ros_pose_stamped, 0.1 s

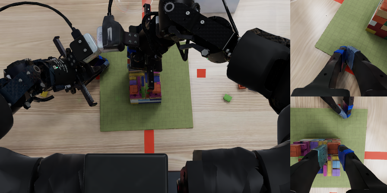R 293 28 76, 0 40 -92, 100 1 0, 14. L 314 85 13, 38 -70 -61, -88 -48 0, 0. Camera -15 -2 849, 29 1 -96, -3 -100 -1
right_pose: {position: {x: 0.2930, y: 0.0282, z: 0.0758}, orientation: {x: -0.688, y: -0.696, z: -0.144, w: 0.145}}
right_gripper: {position: 0.0143}
left_pose: {position: {x: 0.3145, y: 0.0854, z: 0.0130}, orientation: {x: 0.770, y: -0.460, z: 0.380, w: 0.225}}
left_gripper: {position: 0.0000}

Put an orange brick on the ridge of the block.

right_pose: {position: {x: 0.2926, y: 0.0282, z: 0.0728}, orientation: {x: -0.687, y: -0.697, z: -0.143, w: 0.148}}
right_gripper: {position: 0.0000}
left_pose: {position: {x: 0.3146, y: 0.0857, z: 0.0130}, orientation: {x: 0.770, y: -0.460, z: 0.380, w: 0.225}}
